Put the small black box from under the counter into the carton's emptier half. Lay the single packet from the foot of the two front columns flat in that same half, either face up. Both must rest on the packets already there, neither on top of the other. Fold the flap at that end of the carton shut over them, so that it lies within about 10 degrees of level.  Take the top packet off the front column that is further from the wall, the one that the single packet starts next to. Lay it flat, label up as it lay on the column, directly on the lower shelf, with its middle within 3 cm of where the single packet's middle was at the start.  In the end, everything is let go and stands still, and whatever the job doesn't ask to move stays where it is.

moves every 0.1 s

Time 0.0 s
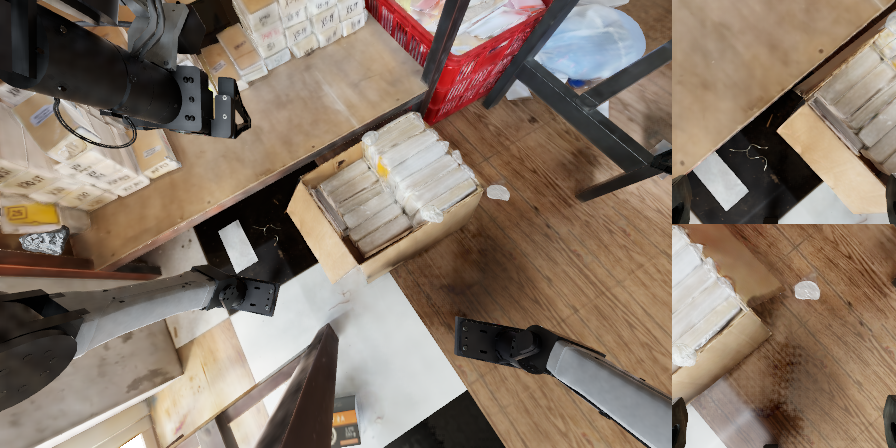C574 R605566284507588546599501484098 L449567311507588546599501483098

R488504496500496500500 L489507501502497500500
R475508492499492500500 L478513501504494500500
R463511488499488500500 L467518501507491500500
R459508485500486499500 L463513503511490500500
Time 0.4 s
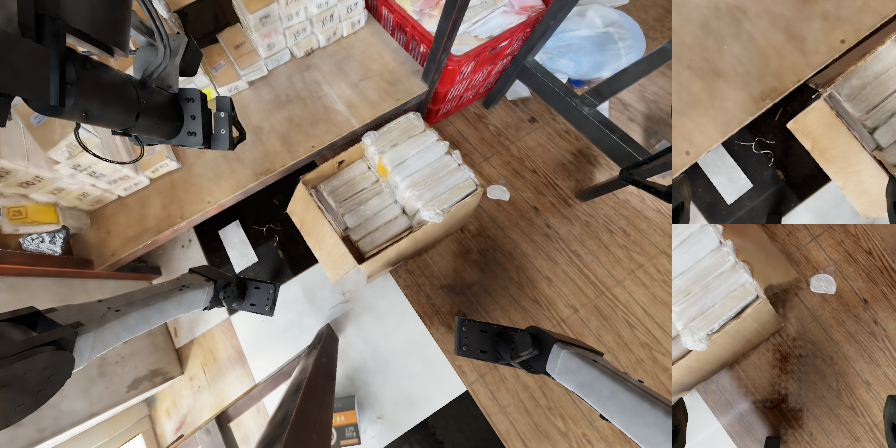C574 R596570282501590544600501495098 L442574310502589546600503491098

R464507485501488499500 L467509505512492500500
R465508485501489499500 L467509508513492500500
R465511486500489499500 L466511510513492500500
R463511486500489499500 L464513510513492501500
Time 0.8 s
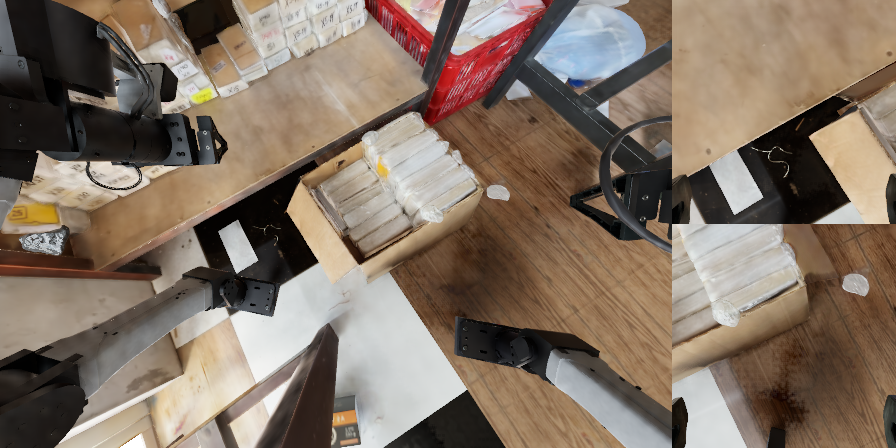C574 R582573277493590543599501513098 L429582309495585552600504504098

R476507490500494499500 L477504509511496500500
R477507490501495499500 L478503510511496500500
R474509489501493499500 L475505511512495500500
R466512486500490499500 L466513508512493501500
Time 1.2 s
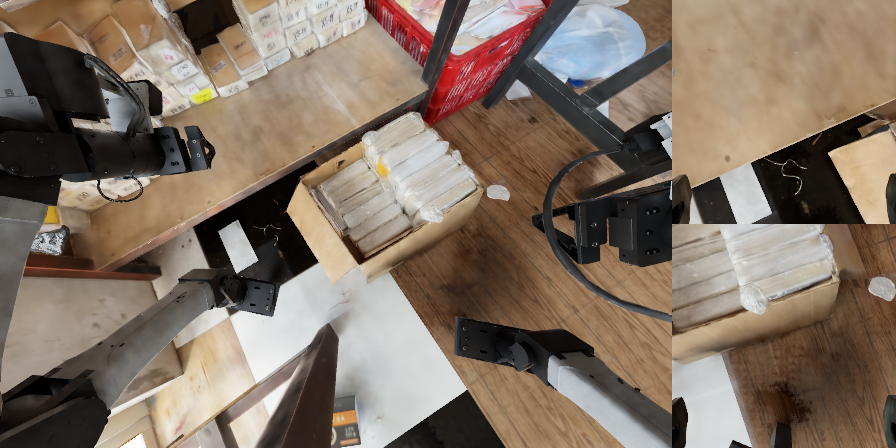C574 R572577273488591541597501526098 L419587310489582556599504513098

R478507490501494500500 L477505507511496501500
R481507489501495499500 L478503510512497501500
R480509487501494499500 L475503512513496501500
R472512481500490499500 L466511509513493501500
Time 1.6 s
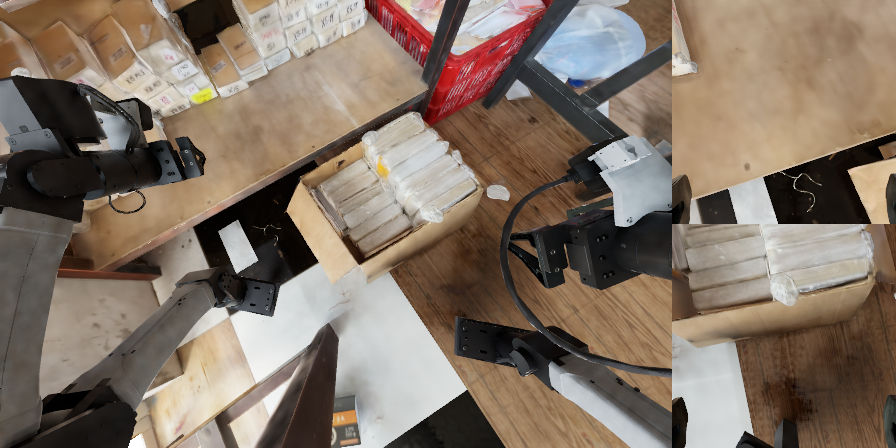C574 R562580268483591538593501538098 L410593310483578560597504523098

R474513478500489499500 L464512509513493501500
R478514477500490499500 L465510512515494502500
R480514476501490498500 L466507514516495503500
R481515475501489498500 L466508517516496504500
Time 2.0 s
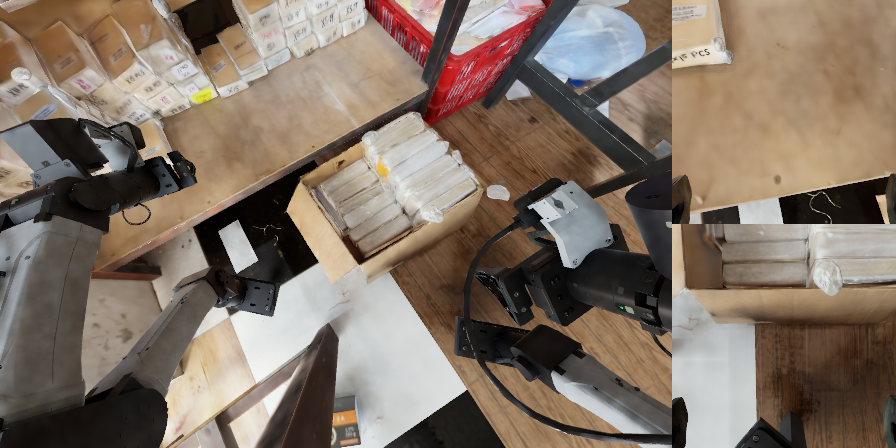C574 R553585259478592532584501554098 L398603309476575562594501535098

R481515475501489498500 L467508519516496505500
R482515476500490498500 L467508520516497505500
R482515476500490499500 L467512522515498505500
R482515477500489499500 L467513523515499506500
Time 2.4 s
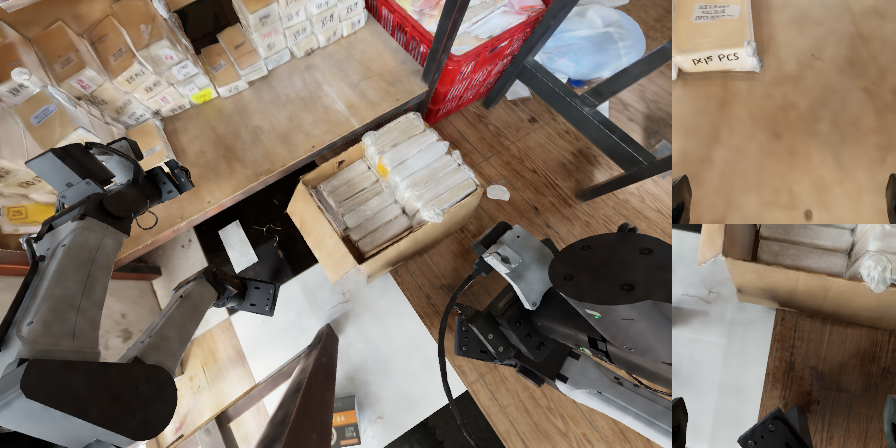C574 R545590249475593526573501568098 L388612311470570565591500542098

R482515477501489499500 L468512525515500507500
R480515476501489499500 L468511525516500508500
R479515475501488499500 L466509526516500509500
R480515477501490499500 L467506525516500509500
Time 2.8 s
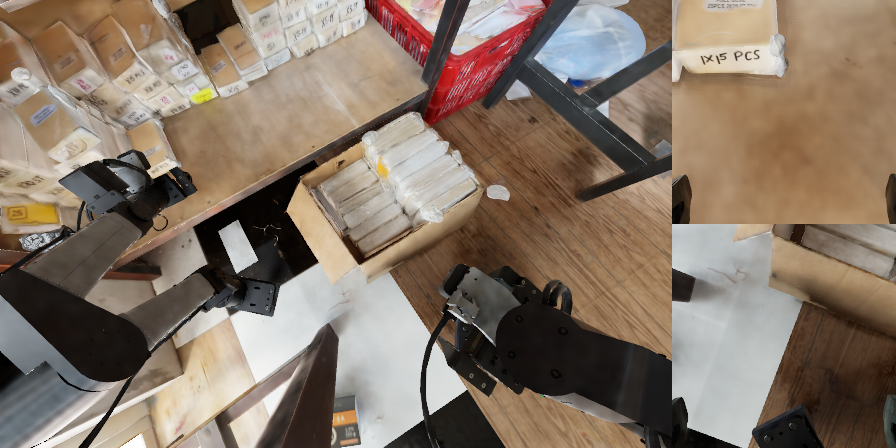C574 R538595239471594519559501581098 L379624315467566568589498545098

R481517476500490499500 L469501525515501509500
R481519474500490499500 L471497524515501510500
R483519475501491499500 L474494522514501509500
R484519473501492499500 L479493518511502508500
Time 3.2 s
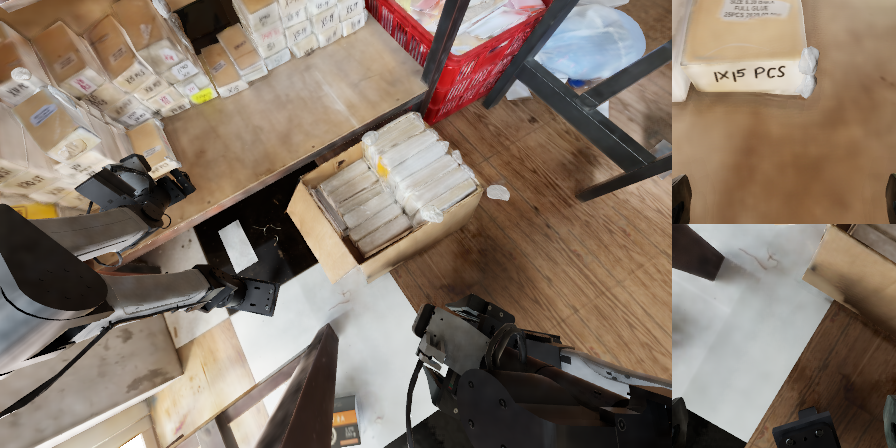C574 R532601228470595513545502589098 L371630319464560571588498547098

R485519472502493500500 L482490515509502507500
R486519470502493501500 L484490514508502506500
R488520470502494501500 L488488512507502505500
R489520470502495501500 L490486511506502505500
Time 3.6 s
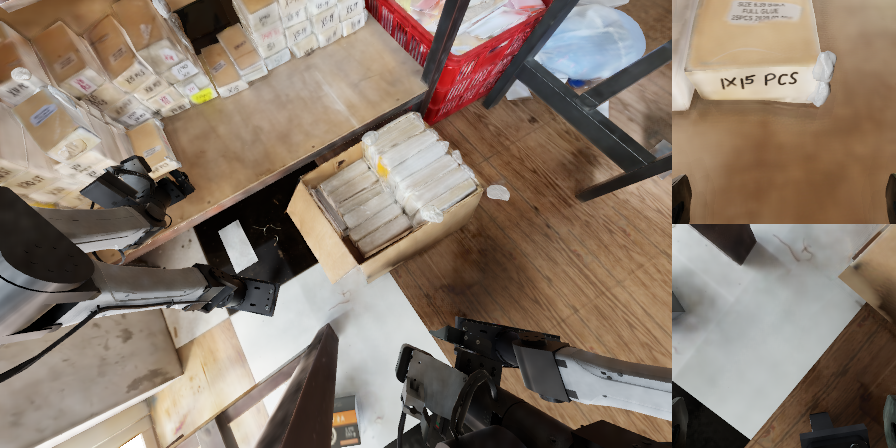C574 R528607216470595508532502595098 L369632320463558573588498547098

R489521469502495501500 L492483510506502505500
R491514480502498501500 L492484510506502505500
R491515480502498502500 L493485509505502504500
R490516477502497502500 L493486509505502504500
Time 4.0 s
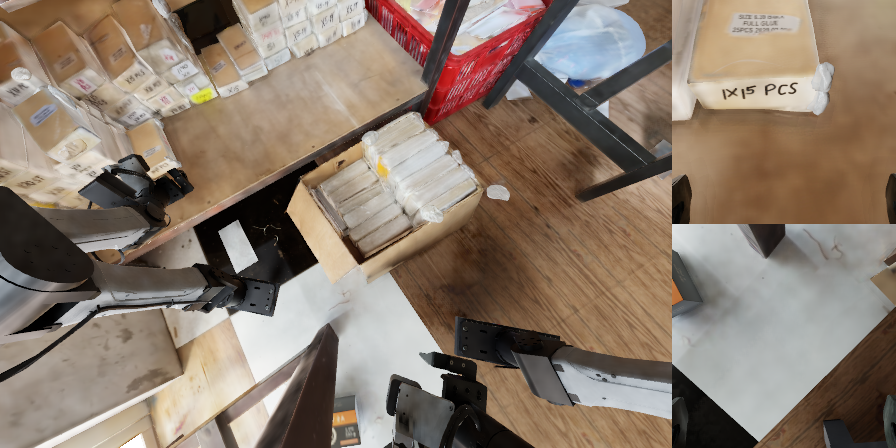C574 R525612206469595505524503597098 L368630321462555574589499546098

R490520469503494501500 L494488507504501503500
R492516479502496501500 L495491505503501502500
R491515479502497502500 L498496502
R490516477502496502500
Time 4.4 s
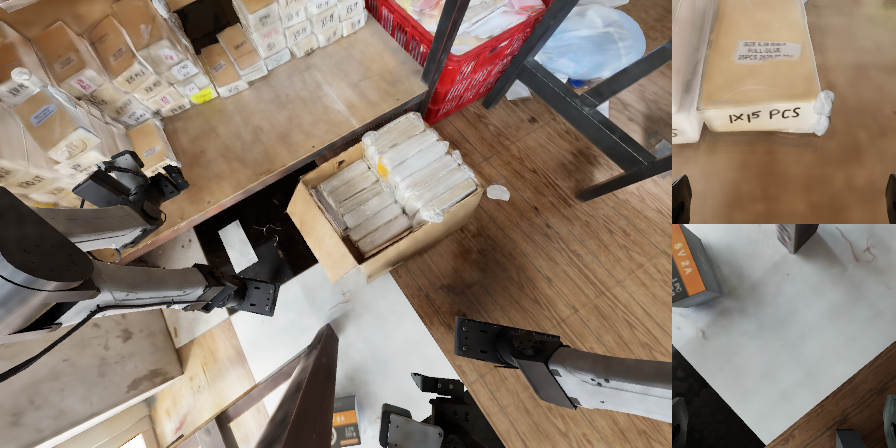C574 R523617196469595502515503599098 L366628323462552576589500545098

R489520469503494501500
R492516478502496501500
R491515478502496502500
R489515475502495503500
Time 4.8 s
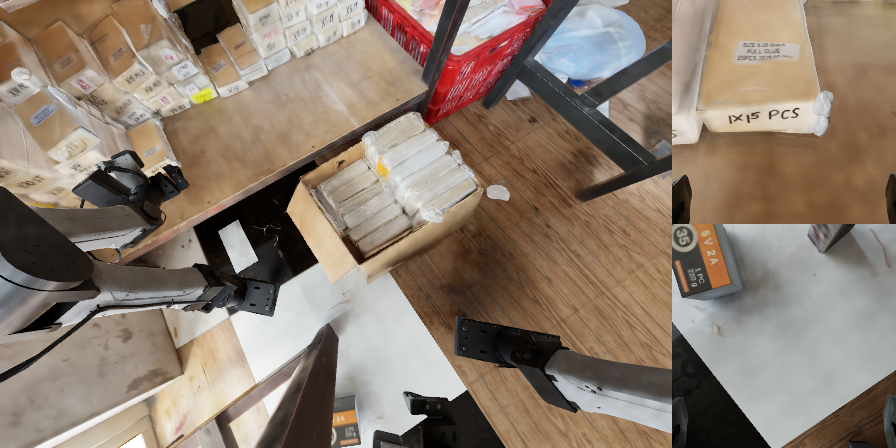C574 R521623186469595500507502600098 L366627323462552577589499545098

R488520468502492502500
R490514477502495502500
R484513478501496504500
R480514475500495504500
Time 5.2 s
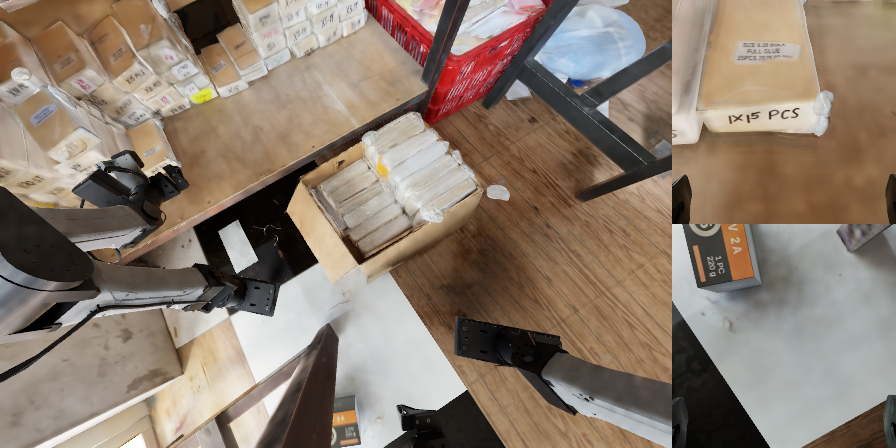C574 R520630178470596499499501600098 L366627323462552577589499545098

R477519471500493504500
R473521471500493504500
R469521472500493504500
R467523473499492504500
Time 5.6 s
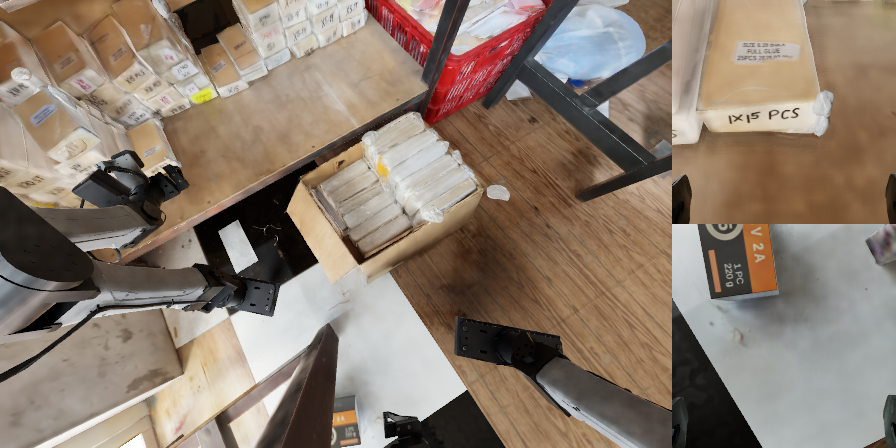C574 R514640171471596498493500600098 L366627323462552577589499545098

R467525475499492504500
R467527478499492504500
R468526479499493503500
R475516483498494503500
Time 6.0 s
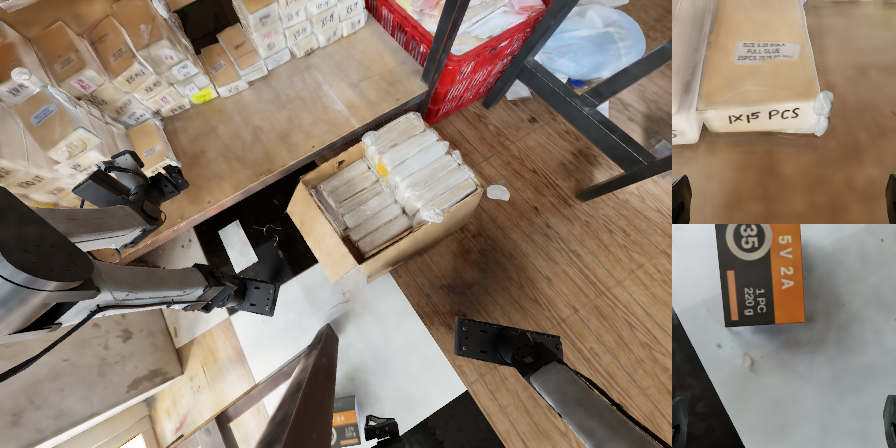C574 R506650164470595497486499599098 L366627323462552577589499545098

R477513487498496503500
R480511489499496502500
R480514490499497501500
R484514492
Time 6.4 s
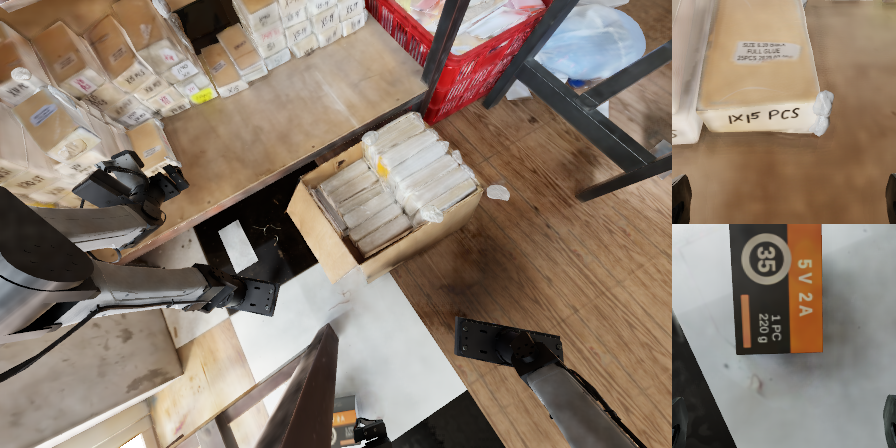C574 R501654161468595494484500599098 L366627323462552577589499545098

R487512494500498500500
R489507496
R490506496
R491507497
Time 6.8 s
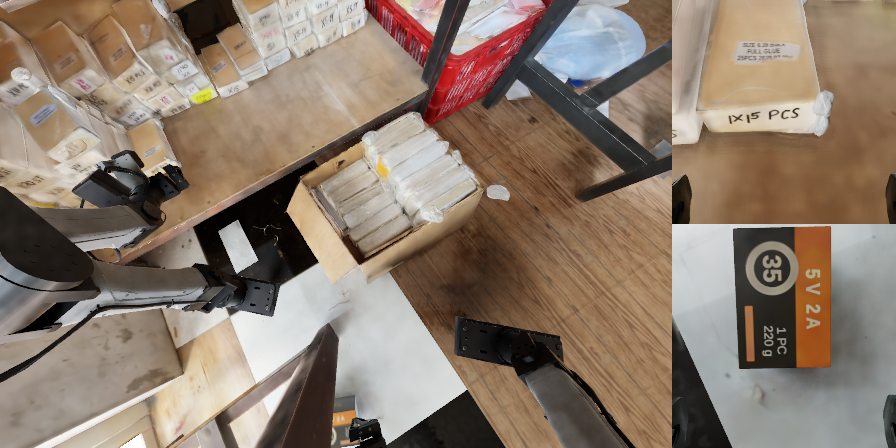C574 R499656160468595494483501598098 L366627323462552577589499545098

R491509497500498500500
R491510498
R491509498
R492506498
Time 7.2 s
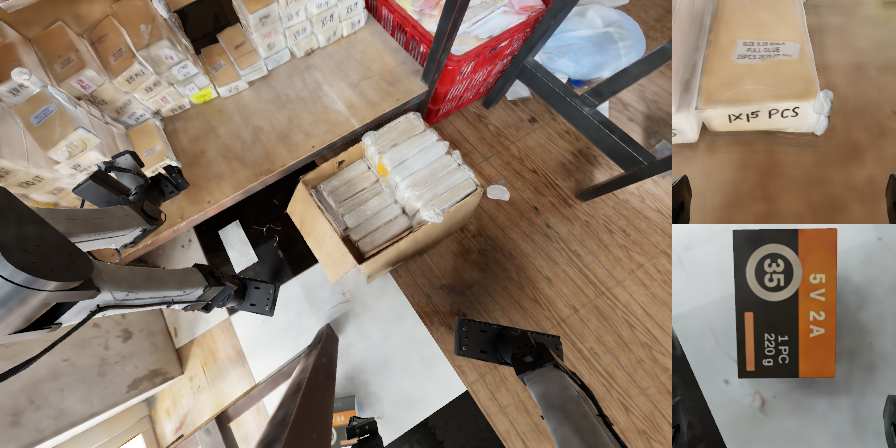C574 R498659159468595493482501598098 L367628323462552576589499545098

R493504498
R495502499
R495502499
R496503500
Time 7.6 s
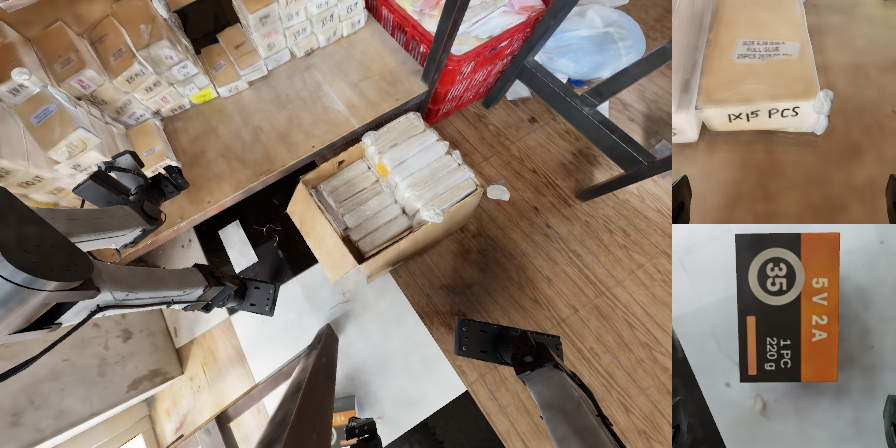C574 R498659159468595493482501598098 L367628323462552576589499545098

R496503500
R497502501
R499502501
hold
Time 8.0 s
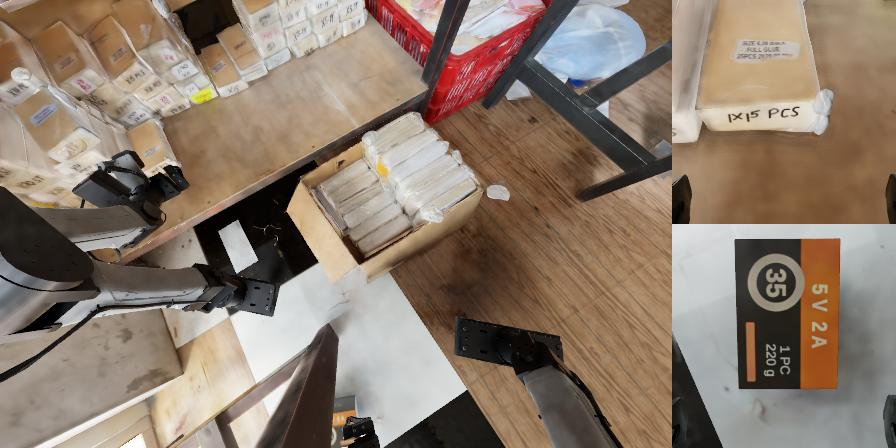C574 R496659159468595493481501598098 L367628323462552576589499545098

hold
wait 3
R494509499 L497506504500495501500
R488519498 L494512508500490501500
R482530497 L491515511501486501500
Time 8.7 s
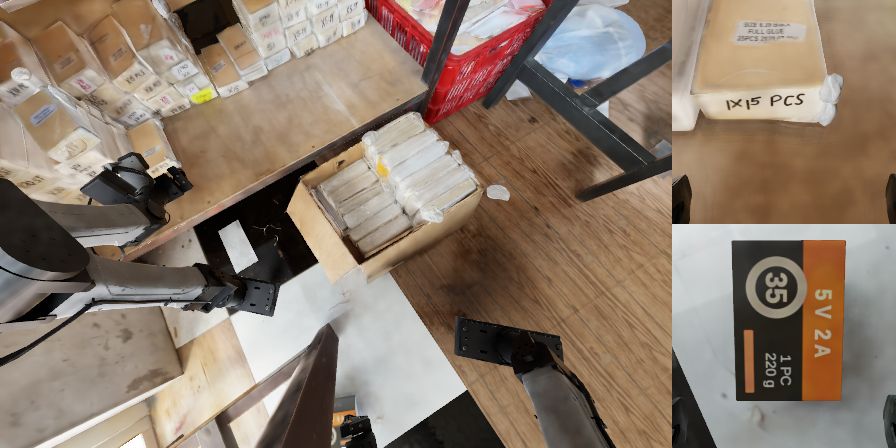C574 R495663158469595494481500598098 L367633323461556573588500548098

R480535497 L488510513503484502500
R484524496 L485498511505485504500
R486520495 L482494511506488504500
R487517494498499503500 L483494511507492504500
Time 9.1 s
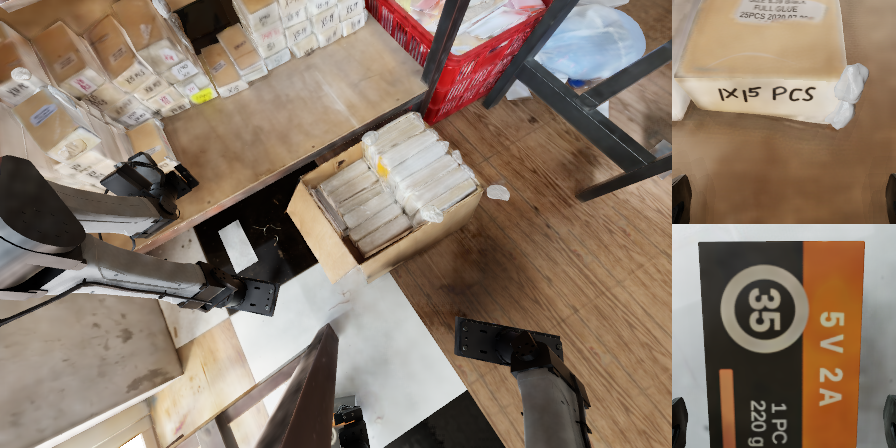C574 R491673158470595495481500598098 L365637326453556568583500556098

R486518494498500503500 L485498511506495503500
R491514497 L490497508505497503500
R493511499 L491494507505497503500
R493509498 L491491508505497503500
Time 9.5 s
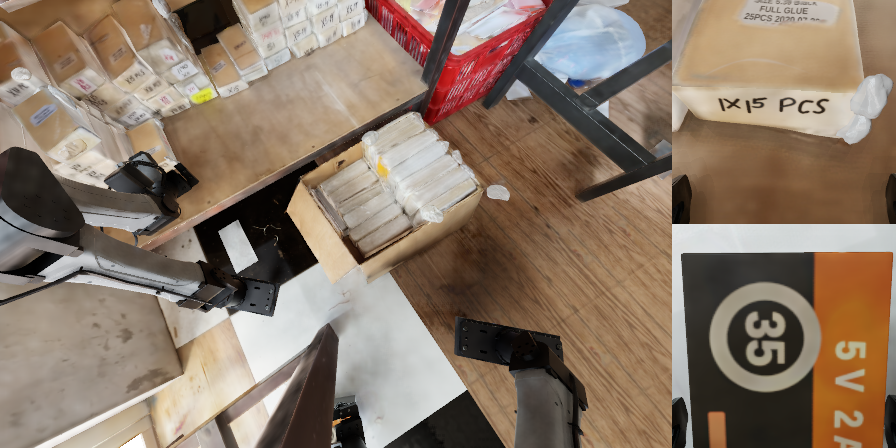C574 R488678157469595494481500598098 L363639328452555568582500557098

R493510497 L491492508504497503500
R494510498 L492494507504498502500
R495509499 L494495505503498502500
R495508499 L495495505503498502500
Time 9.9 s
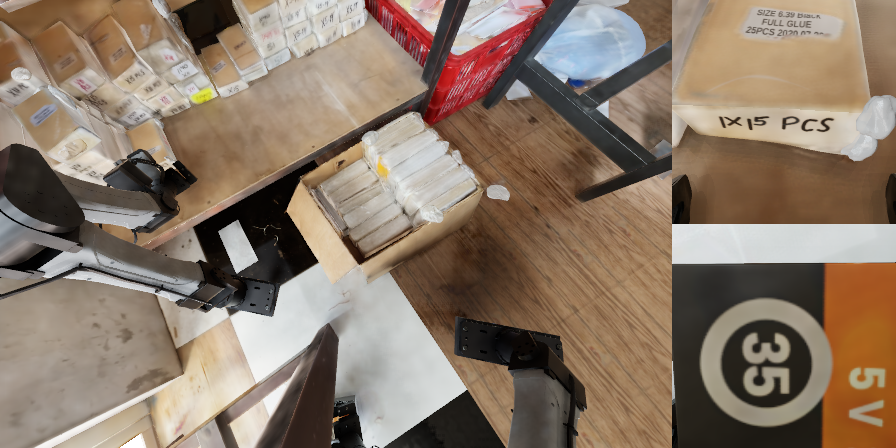C574 R487682157469595494481500598098 L361639330452555568582501557098

R495508499 L495494506503498502500
R496507499 L495495505503498502500
R497505499 L495495504503498501500
R498502499 L496496502503498501500
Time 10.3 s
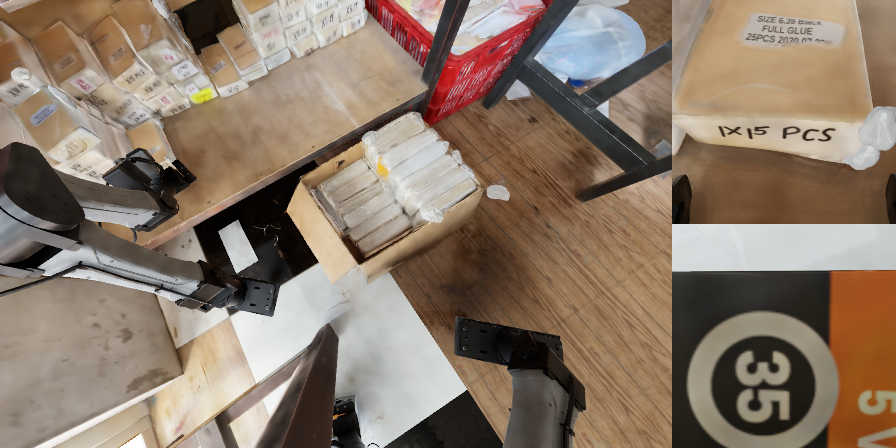C574 R486684157469595494481500598098 L360639331451554569582501558098

L497495502503498501500
L498496502503498501500
L498495502503498501500
L497496501502498501500
L498497501
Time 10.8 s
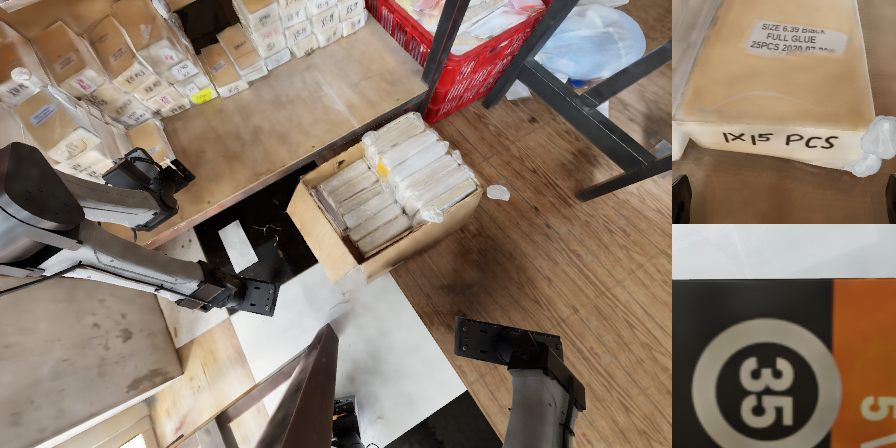C574 R485683156468595493481501598098 L360638331450553569581500559098

L499498500
hold
hold
hold
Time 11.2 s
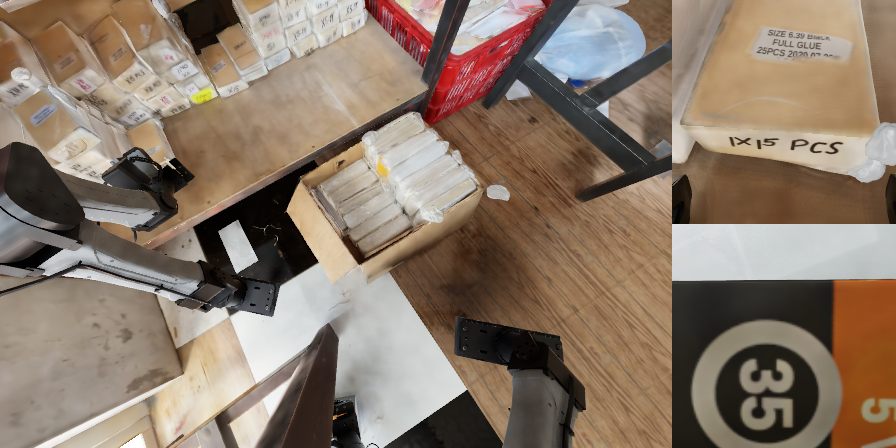C574 R485684156468595493481501598098 L359637331449552568580500560098

hold
L498500504
L496500507
L495500508
L496502507
L497504505
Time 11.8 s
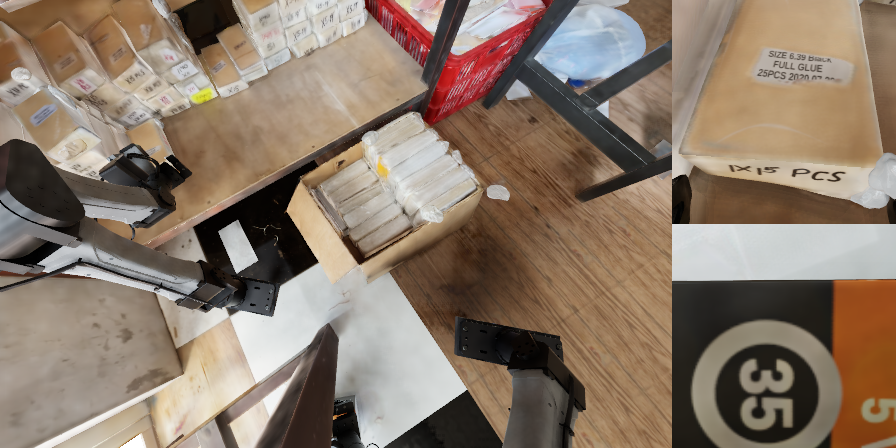C574 R485684156468595493481501598098 L357636333448551569580500560098

L497505505
L497505506
L497505506
L499507503497501498500
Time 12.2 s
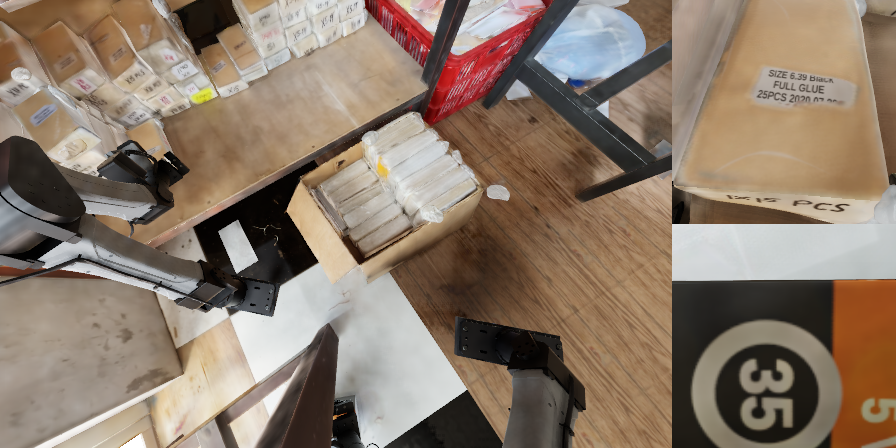C574 R485684156468595493481501598098 L355635336448549570580500560098

L501508500497501498500
L503509498497501498500
L503509498497501498500
L503508498497501498500
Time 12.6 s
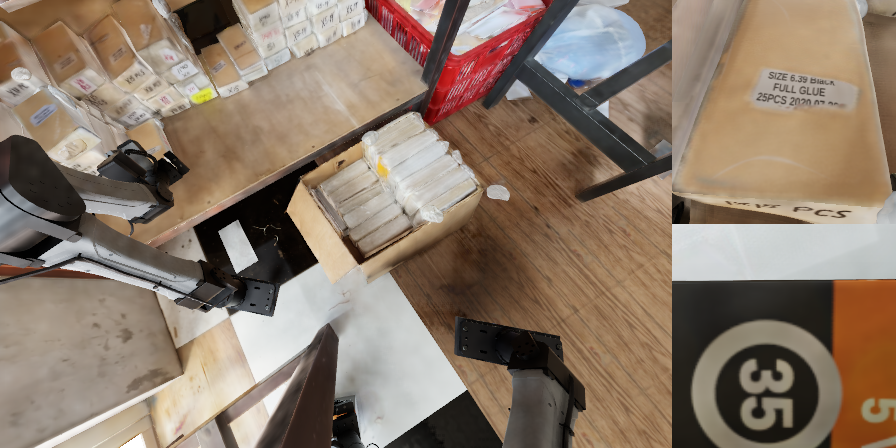C574 R485684156468595493481501598098 L355636336448549570580500560098

L502507498497501498500
L502507498497501498500
L502505499
L501503499
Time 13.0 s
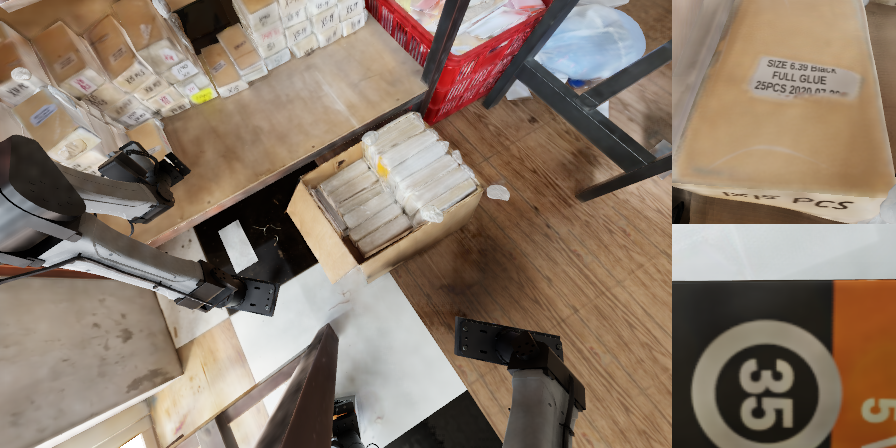C574 R485684156468595493481501598098 L355637336449552569580500560098

hold
hold
hold
hold
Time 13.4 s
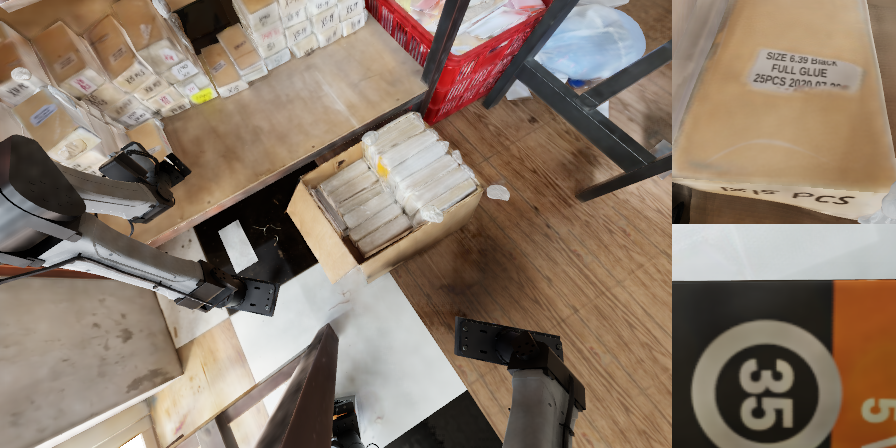C574 R485684156468595493481501598098 L356638335449553568580500560098

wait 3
L500499504
L500499506501502501500
L500499510
L500500513500503501500
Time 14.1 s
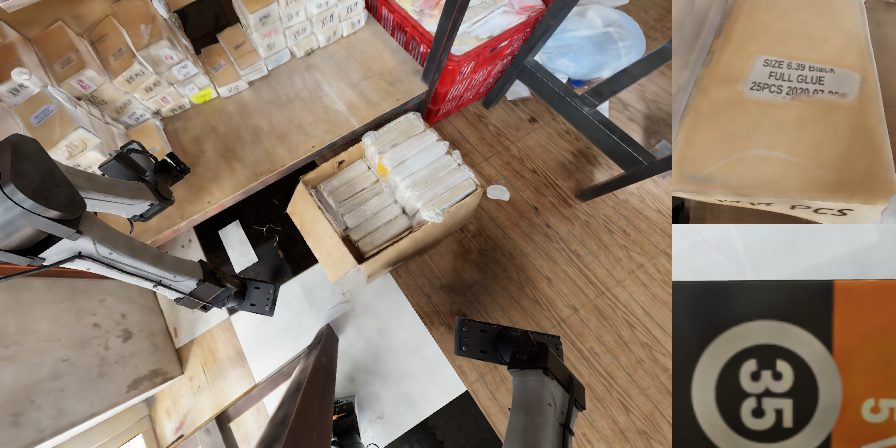C574 R485684156468595493481501598098 L355638337450552569581500559098

L501500515500504500500
L503500516500505500500
L505500515501505500500
L505499515501505500500
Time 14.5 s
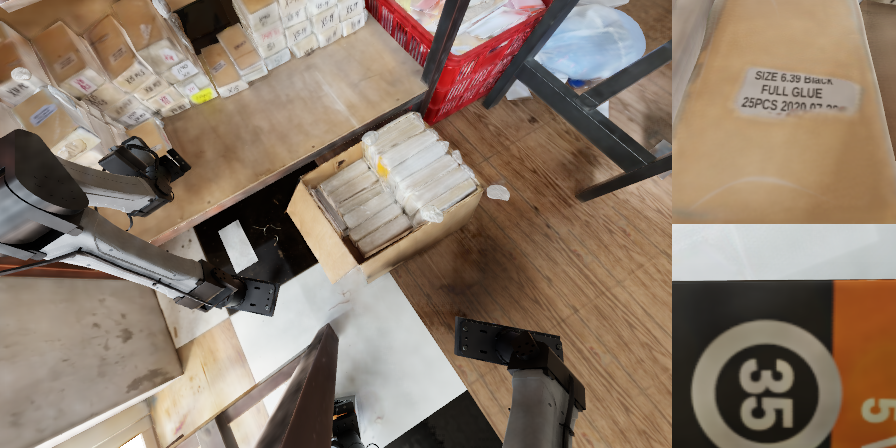C574 R485684156468595493481501598098 L355638340451553569582501557098

L505498512501505500500
L505498509502504500500
R501500501501500500460 L504498507502503500460
R501500501501500500460 L504498506502503500460
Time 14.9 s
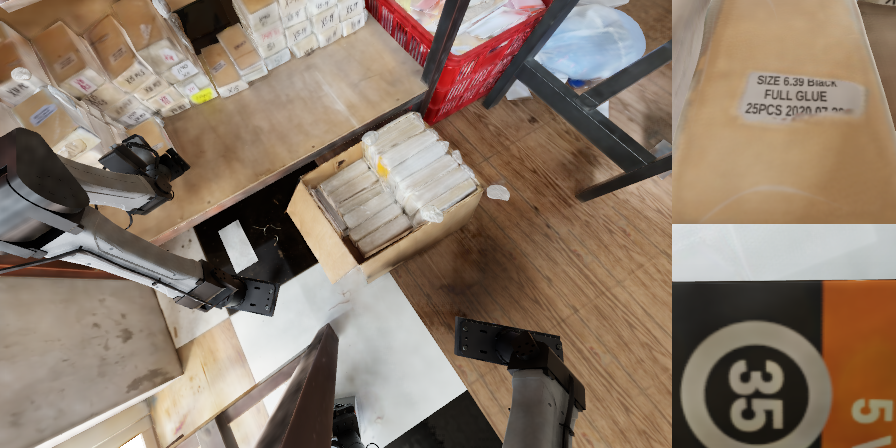C574 R485684157468594493482501598075 L355638341452553570583501556089

R501500500500500500460 L504498506502503500460
R501500500500499500460 L504498506502503500460
R501500500500499500460 L504498506502503500460
R501500500500499500460 L504498505502503500490
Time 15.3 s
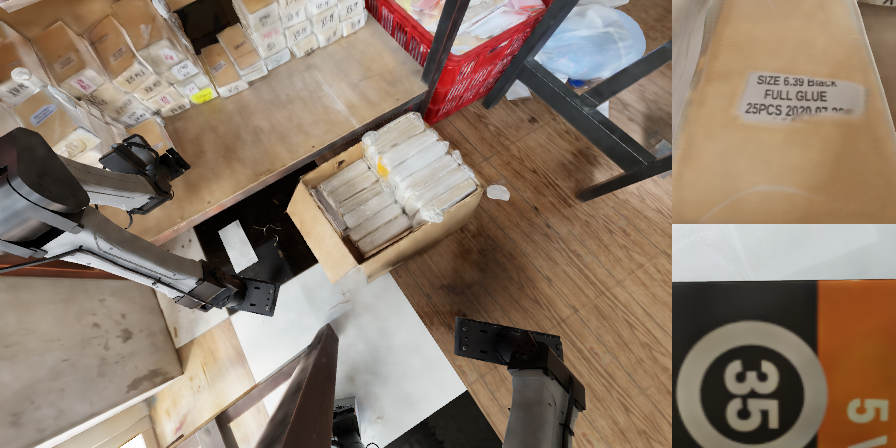C574 R485684157468594493481501598071 L355638341453553570583501555090

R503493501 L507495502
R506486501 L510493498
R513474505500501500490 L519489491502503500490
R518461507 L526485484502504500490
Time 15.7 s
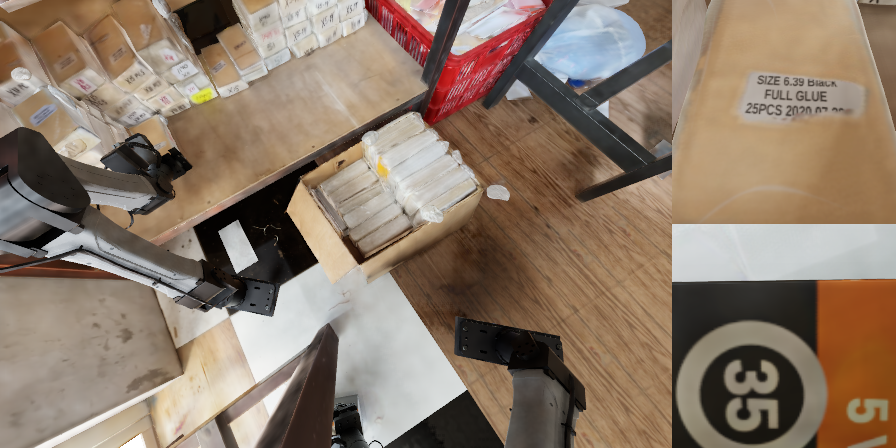C574 R489683159469595494481500598071 L358638341455553572585501552090

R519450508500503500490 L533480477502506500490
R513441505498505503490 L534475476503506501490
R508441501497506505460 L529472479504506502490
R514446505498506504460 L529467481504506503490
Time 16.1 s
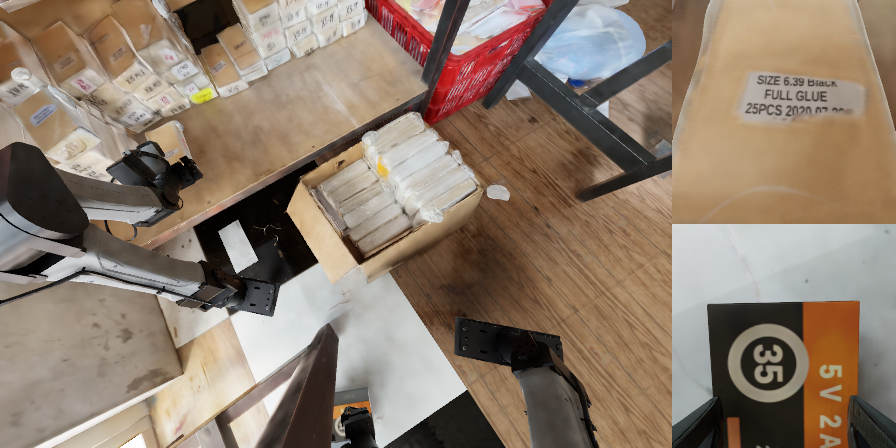C574 R494670162469595494484501599049 L370637334463557573589499546090

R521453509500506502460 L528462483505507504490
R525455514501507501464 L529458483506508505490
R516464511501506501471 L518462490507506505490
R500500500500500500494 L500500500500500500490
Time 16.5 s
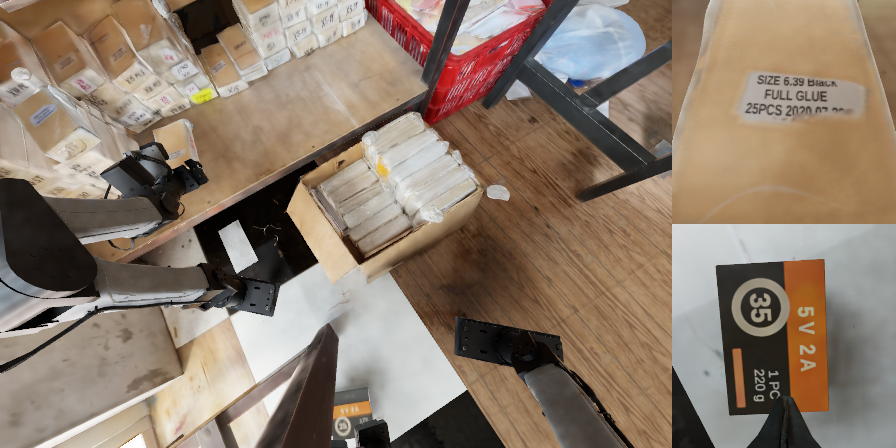C574 R501660166470595494487502599000 L380631329470557576593498538090

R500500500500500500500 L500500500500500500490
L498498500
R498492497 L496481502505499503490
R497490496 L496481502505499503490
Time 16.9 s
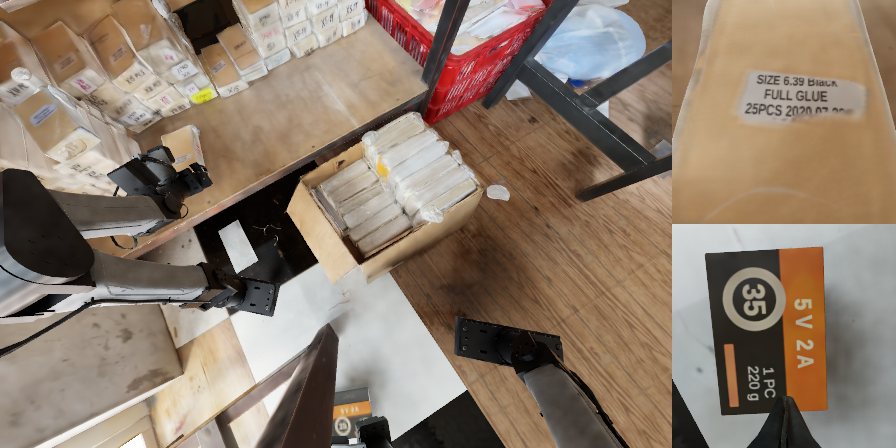C574 R502663166471596496487500599000 L380636328472561574593497537090

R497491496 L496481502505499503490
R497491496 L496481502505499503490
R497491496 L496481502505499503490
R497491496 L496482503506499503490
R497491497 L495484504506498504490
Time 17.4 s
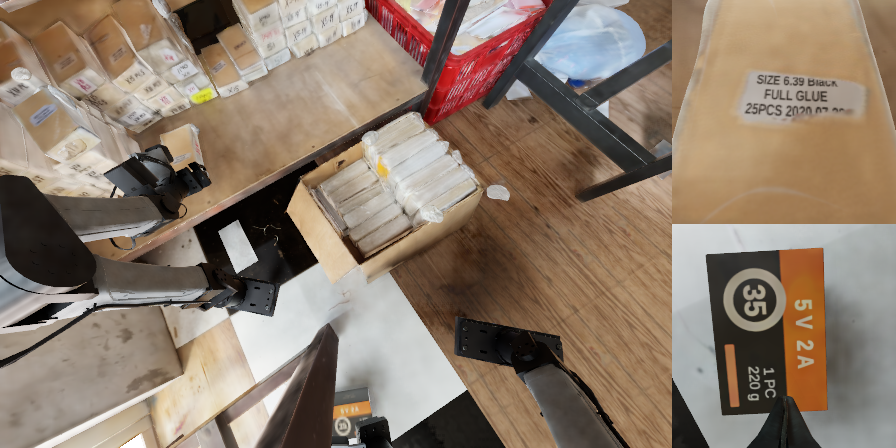C574 R502662166471596495487501599000 L381634328472561574593497537090

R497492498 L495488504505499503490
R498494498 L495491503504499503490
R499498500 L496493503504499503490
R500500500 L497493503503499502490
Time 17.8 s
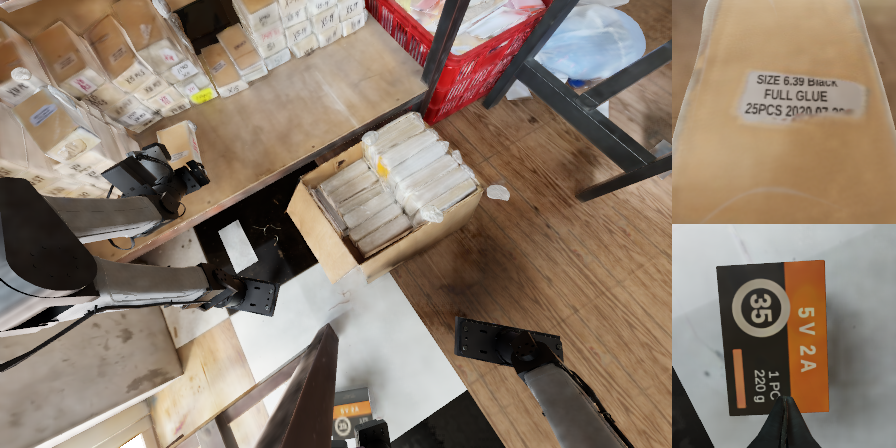C574 R501660166469595494487502599000 L380632329471559576593498537090

L497495501502499502490
L498498500
hold
L499502498
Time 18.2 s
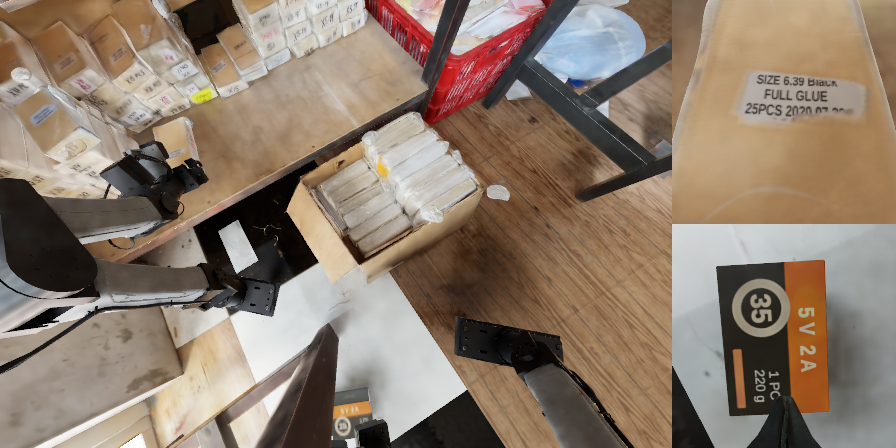C574 R501660166469595494487502599000 L380631330471557577593498537090

L499503498
L499502498
hold
hold
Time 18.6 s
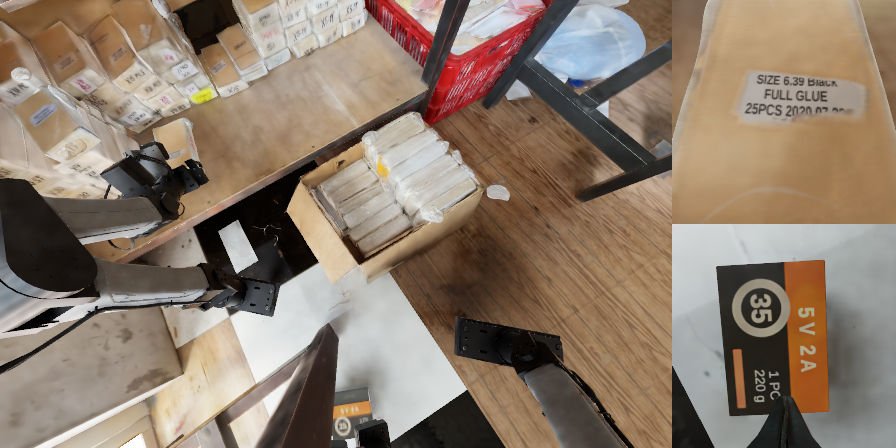C574 R501660166469595494487502599000 L380631329470557577593498538090

hold
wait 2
R499501499500500500540 L509492497502502501490
R498502498500500501540 L518484494504505503490
R498505497500499501540 L530478492505509504490
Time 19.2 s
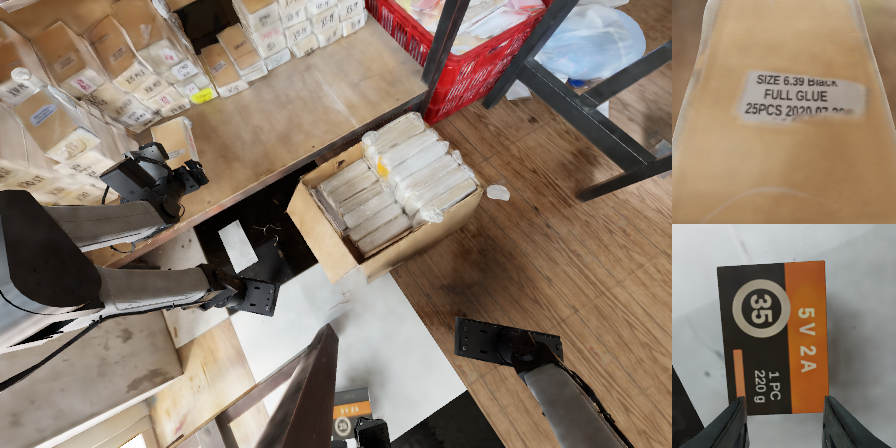C574 R501660165469595494487502599043 L382628328470554579593499536090

R498509497500498501540 L539478493503513504490
R498510497500498501540 L535487494500513503490
R498513496500498501531 L539497493496515501490
R497516495500497501515 L544506492492517500490
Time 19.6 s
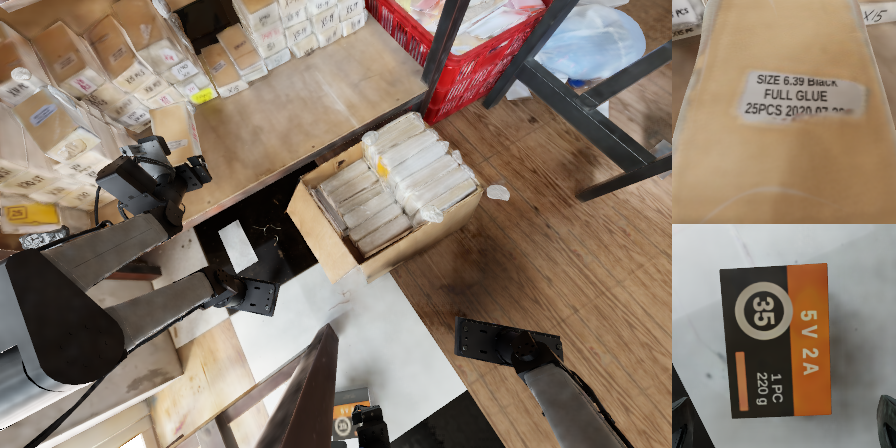C574 R501661165469595494486502599094 L392618327475547585596503527090

R498518495501497501506 L546510492491518499490
R497517495501497502500 L550510492490520499490
R496516494500497502500 L550510492490521499490
R495514494500497502500 L548510491490520500490
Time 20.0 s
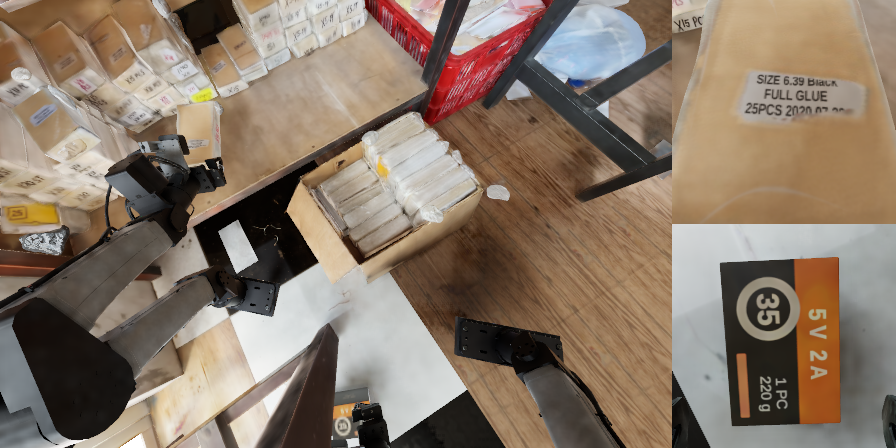C574 R501664164469595494485502599097 L405618326489550586599505510090

R493517495500497502500 L549508492490521500490
R492520496501497502500 L550506492490521500490
R492521496501497502500 L547504493491520500490
R491525497501497502500 L548499495492520500490
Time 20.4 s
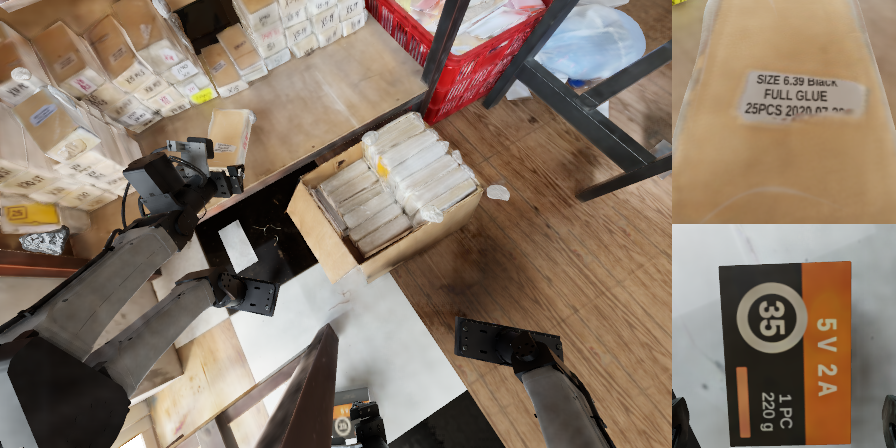C574 R500668163469595493484502599097 L420620324505557582599505491090

R490529497500497502500 L547493497493520500490
R489529498500498502500 L544490499495519500490
R489529498 L545489499495520501490
R489526497 L547492497494520501490
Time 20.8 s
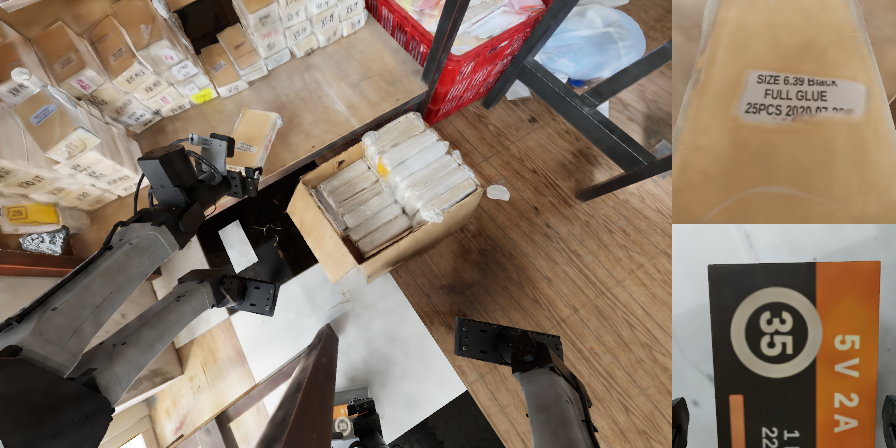C574 R498675162469595493483501599097 L433619323519561577596505473090

R489524498 L545494496493519502490
R491521500 L545498495492519503490
R492519501 L544504494491518504490
R493517502 L541507493490517504490
